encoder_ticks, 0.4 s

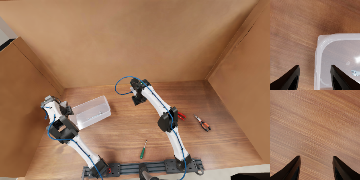R joints 31 135 140 -86 -3 7, 410 2 160, 10 13 -99, 41 -91 -8, 46. L joints 41 136 127 -73 6 17, 380 566 89, 17 0 -99, 41 -91 7, 45. Camera -48 27 900, 63 -1 -78, -5 -100 -3
2400,3579,3638,1066,2011,2125,46,2519,3600,3491,1221,2114,2238,45

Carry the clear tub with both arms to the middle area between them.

2400,3579,3638,1066,2011,2125,46,2520,3598,3487,1222,2115,2239,0
